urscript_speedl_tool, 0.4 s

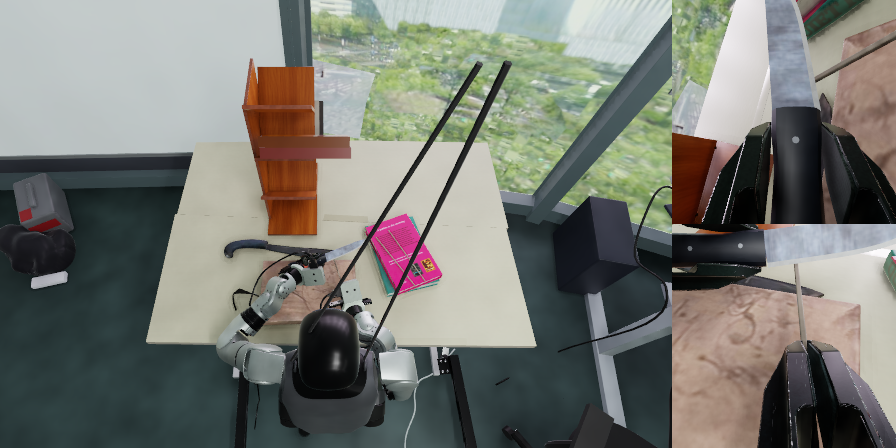R 40 1079 434, -25 40 88, 96 -1 28, 2. L -25 1077 516, 65 36 66, 22 75 -63, 27. Camera 1170, 2 86 51, 100 -2 0

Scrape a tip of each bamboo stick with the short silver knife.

speedl(in_tool([0.000, 0.000, 0.000, 0.00, 0.01, 0.00]), a=5) # right
rq_move(255) # right
speedl(in_tool([-0.028, -0.069, 0.025, 0.19, -0.26, -0.15]), a=5) # left
rq_move(255) # left
